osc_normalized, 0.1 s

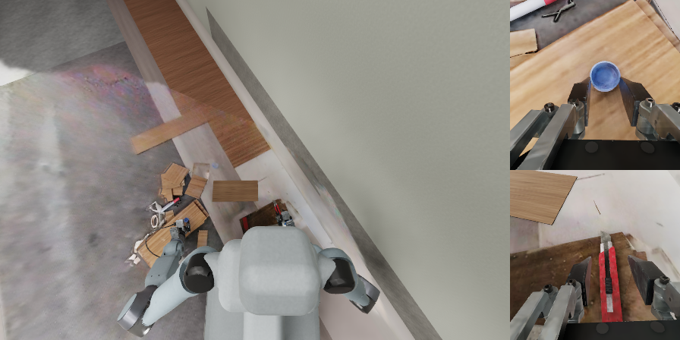R 291 -115 85, 68 23 -70, 32 -95 1, 40. L 220 495 59, 60 9 -80, 16 -99 1, 29. Camera 67 48 1481, 34 0 -94, 1 -100 0

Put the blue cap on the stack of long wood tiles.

[0.000, 0.000, 0.000, 0.000, 0.000, 0.000, 0.19, 0.006, -0.003, -0.020, 0.000, 0.000, 0.000, 0.68]
